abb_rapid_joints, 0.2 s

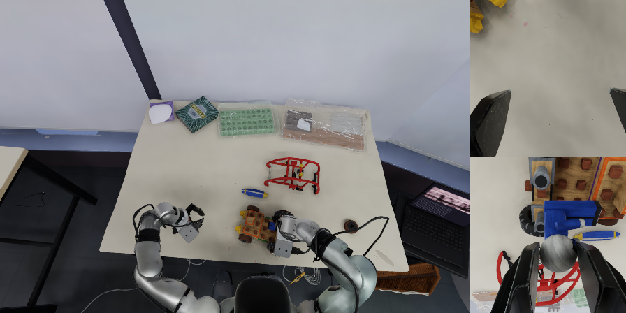R joints -153 -52 140 -15 20 -23 47, 267 -92 180, 23 -3 -97, 20 98 1, 29. L joints -94 80 -102 34 -24 -63 -65, 280 219 115, 5 -40 -92, -64 69 -33, 80. Camera 71 60 1021, 48 2 -88, 4 -100 0
T_ROB_R: MoveAbsJ [-153.3,-51.6,140.1,-14.6,19.6,-23.4,47.1], vmax, fine, tool0;
T_ROB_R: g_MoveTo 29.3;
T_ROB_L: MoveAbsJ [-93.5,79.9,-102.2,34.2,-24.0,-62.6,-65.0], vmax, fine, tool0;
T_ROB_L: g_MoveTo 80.1;

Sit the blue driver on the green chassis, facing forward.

T_ROB_R: MoveAbsJ [-140.5,-47.4,133.7,-18.8,14.9,-6.8,43.3], vmax, fine, tool0;
T_ROB_R: g_MoveTo 15.1;
T_ROB_L: g_MoveTo 80.6;
